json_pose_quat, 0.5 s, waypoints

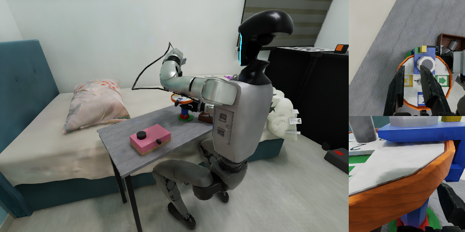R 359 -31 182, 90 44 -5, 44 -90 0, 63. L 370 -6 311, 29 -54 -79, -89 -46 -1, 23. Camera -272 501 563, 70 -51 -49, -59 -81 0
{"right": {"position": [0.359, -0.031, 0.182], "rotation": [0.157, -0.705, -0.163, -0.672], "gripper": 0.063}, "left": {"position": [0.370, -0.006, 0.311], "rotation": [0.164, 0.807, -0.495, 0.278], "gripper": 0.023}}

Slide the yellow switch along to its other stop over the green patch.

{"right": {"position": [0.358, -0.029, 0.183], "rotation": [0.160, -0.705, -0.166, -0.671], "gripper": 0.076}, "left": {"position": [0.364, 0.017, 0.331], "rotation": [0.250, 0.792, -0.451, 0.327], "gripper": 0.022}}
